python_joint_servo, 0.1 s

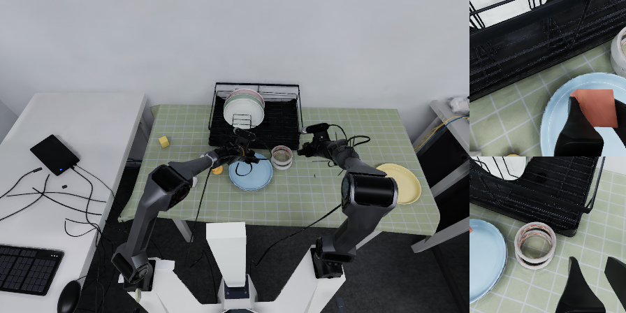R joints -10 93 -47 57 16 -73, 396 -316 153, 64 14 -75, 21 -98 0, 35. L joints -42 129 -93 15 21 -25, 425 -81 82, 48 -34 -81, -57 -82 1, 32. Camera -177 -19 978, 55 -1 -83, -6 -100 -3
right.servo_j([-0.166, 1.625, -0.818, 0.997, 0.283, -1.279])
right.gripper.move(0.035)
left.servo_j([-0.728, 2.248, -1.623, 0.268, 0.373, -0.443])
left.gripper.move(0.032)

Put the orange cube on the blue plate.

right.gripper.move(0.036)
left.servo_j([-0.743, 2.299, -1.636, 0.317, 0.341, -0.505])
left.gripper.move(0.000)
